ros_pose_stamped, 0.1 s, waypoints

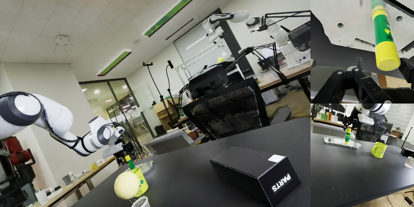R 795 343 119, 44 18 -88, -40 92 -1, 61. Camera 175 -500 309, 80 60 4, 55 -70 -45
pose: {position: {x: 0.7947, y: 0.3432, z: 0.1192}, orientation: {x: -0.200, y: 0.948, z: 0.046, w: 0.243}}
gripper: {position: 0.0606}

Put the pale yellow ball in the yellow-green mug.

pose: {position: {x: 0.7821, y: 0.3370, z: 0.1402}, orientation: {x: -0.197, y: 0.950, z: 0.049, w: 0.238}}
gripper: {position: 0.0601}
